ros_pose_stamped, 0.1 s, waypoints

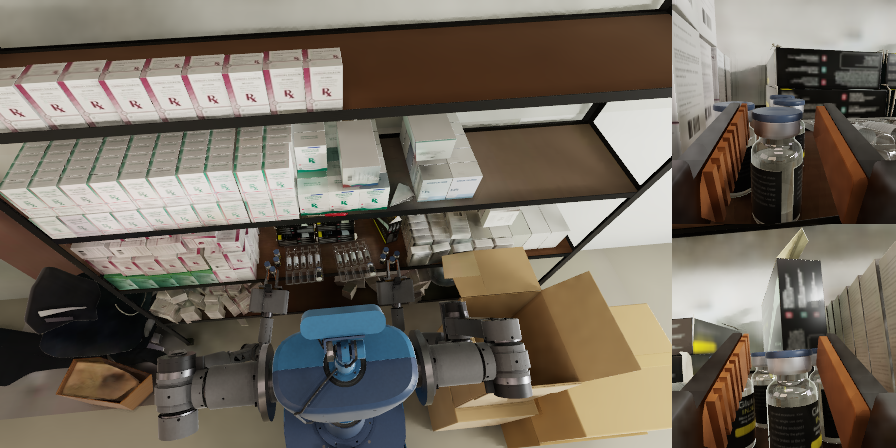R 450 -233 45, 88 0 48, 4 -100 -7, 29. L 454 230 44, 96 -15 25, -15 -99 1, 28. Camera -175 25 1278, 56 -4 -83, -9 -100 -1
right_pose: {position: {x: 0.4505, y: -0.2329, z: 0.0451}, orientation: {x: -0.511, y: 0.022, z: -0.859, w: 0.035}}
right_gripper: {position: 0.0287}
left_pose: {position: {x: 0.4543, y: 0.2296, z: 0.0438}, orientation: {x: 0.611, y: -0.045, z: 0.788, w: 0.063}}
left_gripper: {position: 0.0276}

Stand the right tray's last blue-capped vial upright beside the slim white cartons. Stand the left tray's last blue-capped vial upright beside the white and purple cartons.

right_pose: {position: {x: 0.4510, y: -0.2361, z: 0.0436}, orientation: {x: -0.510, y: 0.023, z: -0.859, w: 0.028}}
right_gripper: {position: 0.0268}
left_pose: {position: {x: 0.4543, y: 0.2296, z: 0.0438}, orientation: {x: 0.612, y: -0.047, z: 0.787, w: 0.063}}
left_gripper: {position: 0.0264}
